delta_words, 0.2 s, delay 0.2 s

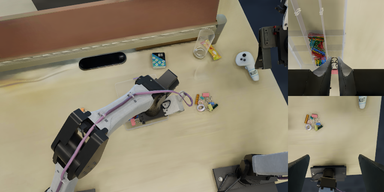R 355 551 328, -6 90 44, 99 0 13, 87. L -3 823 247, 6 100 0, 26 -2 -97, 10. Camera 868, 0 92 38, 100 0 0

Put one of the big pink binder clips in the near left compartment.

R right 0 L left 1 down 7 near 1 tipaway 0 close 10
